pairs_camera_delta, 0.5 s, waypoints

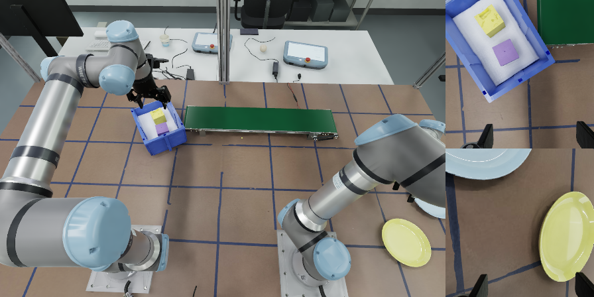R 754 200 970, -6 92 39, -3 39 -92, 88. L -262 -157 879, 2 49 87, 100 4 -4, 88. Camera 1028, -1 -52 -85

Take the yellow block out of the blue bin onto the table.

R: position x=+21 y=+63 z=-11 rotation rx=-4.3 ry=+5.5 rz=+6.2
